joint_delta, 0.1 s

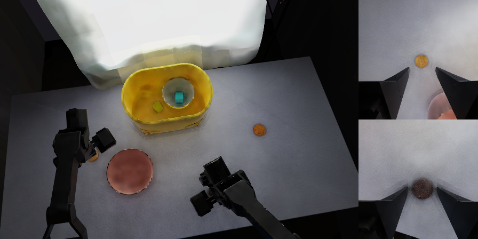R joints 22 98 57 -34 0 0, 315 -120 15, 23 9 -97, 38 -92 1, 62. L joints 1 126 108 -60 -6 -27, 478 278 61, 21 11 -97, 48 -88 0, 56. Camera 149 20 996, 41 -5 -91, -12 -99 0

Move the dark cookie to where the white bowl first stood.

R500501500500500500495 L500500500500500500501
